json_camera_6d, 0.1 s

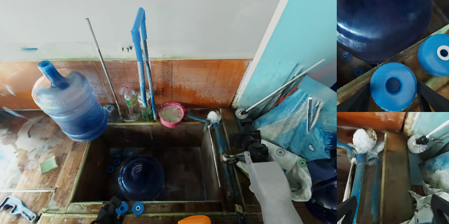R 360 108 828, 10 -25 96, 99 -11 -13, 89. L -220 454 768, 34 5 94, 86 40 -33, 57. Base. Camera 897, -2 -61 -79
{"right": {"position": [0.360, 0.108, 0.828], "rotation": [-0.140, -0.962, -0.236, 0.985, -0.111, -0.131], "gripper": 0.089}, "left": {"position": [-0.220, 0.454, 0.768], "rotation": [0.388, -0.917, -0.095, 0.856, 0.397, -0.331], "gripper": 0.057}, "base": [0.000, 0.000, 0.000]}

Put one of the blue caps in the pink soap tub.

{"right": {"position": [0.360, 0.108, 0.828], "rotation": [-0.140, -0.962, -0.236, 0.985, -0.111, -0.131], "gripper": 0.089}, "left": {"position": [-0.220, 0.452, 0.769], "rotation": [0.388, -0.917, -0.097, 0.856, 0.397, -0.331], "gripper": 0.047}, "base": [0.000, 0.000, 0.000]}
